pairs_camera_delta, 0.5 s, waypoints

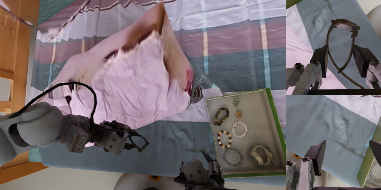R 152 194 496, 4 -23 97, 84 -52 -15, 67. L -20 155 557, 74 31 59, -38 92 -1, 38. Camera 703, -28 -12 -95

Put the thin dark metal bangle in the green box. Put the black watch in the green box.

R: position x=-118 y=-12 z=+0 rotation rx=+3.8 ry=-7.0 rz=-17.5 grip=-1 | L: position x=+19 y=-11 z=-2 rotation rx=+1.3 ry=+0.7 rz=+3.7 grip=-13
